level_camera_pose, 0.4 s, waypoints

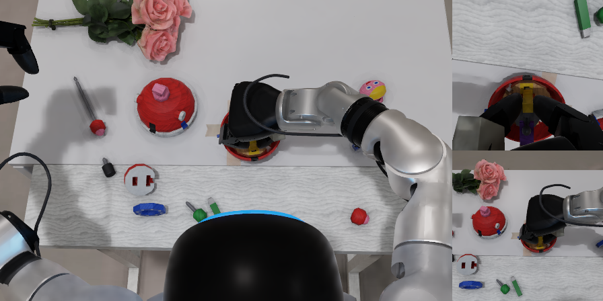R -4 774 306, -1 100 -1, -99 -1 -12, 9, tips -7 70 124, -11 87 122, -48 36 55. L -276 537 299, 61 79 -4, 37 -24 90, 19, tips 17 71 123, 17 96 127, 51 47 52. Camera 845, -6 93 35, 100 6 0
R499694326499600499401499488009t500500500i500500500m500500500 L431634325561579496537476590019t500500500i500500500m500500500

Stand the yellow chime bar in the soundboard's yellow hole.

R499695326500600499401500488000 L431634325561579496537476590024
